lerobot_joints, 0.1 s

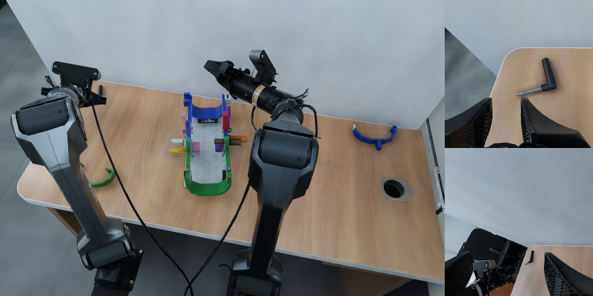R joints -5 110 -66 -77 -63 114, 454 20 214, 52 85 -12, 35 -33 -88, 70. L joints 32 111 -65 -22 -1 46, 426 433 74, 63 41 -66, 27 -91 -31, 29. Camera -178 -117 807, 56 11 -82, 20 -98 1
{"right_j1.pos": -5.0, "right_j2.pos": 109.6, "right_j3.pos": -66.3, "right_j4.pos": -77.3, "right_j5.pos": -62.9, "right_j6.pos": 113.7, "right_grip.pos": 76, "left_j1.pos": 31.5, "left_j2.pos": 111.2, "left_j3.pos": -64.7, "left_j4.pos": -21.9, "left_j5.pos": -0.8, "left_j6.pos": 46.5, "left_grip.pos": 31}

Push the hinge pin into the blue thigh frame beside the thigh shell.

{"right_j1.pos": -5.0, "right_j2.pos": 109.6, "right_j3.pos": -66.3, "right_j4.pos": -77.3, "right_j5.pos": -62.9, "right_j6.pos": 113.7, "right_grip.pos": 77, "left_j1.pos": 30.4, "left_j2.pos": 114.1, "left_j3.pos": -70.2, "left_j4.pos": -34.8, "left_j5.pos": 7.6, "left_j6.pos": 47.4, "left_grip.pos": 32}
